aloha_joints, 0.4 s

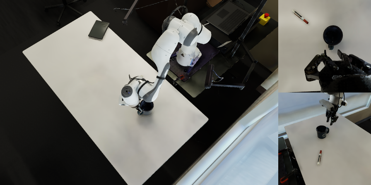R joints 13 34 -7 -96 7 118 3, 614 92 141, -21 2 -98, 2 100 2, 53. Camera 1013 548 1587, -30 -33 -89, -74 67 0
[0.233, 0.597, -0.120, -1.681, 0.117, 2.061, 0.052, 0.60]

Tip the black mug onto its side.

[0.238, 0.659, -0.124, -1.574, 0.123, 1.983, 0.108, 0.60]
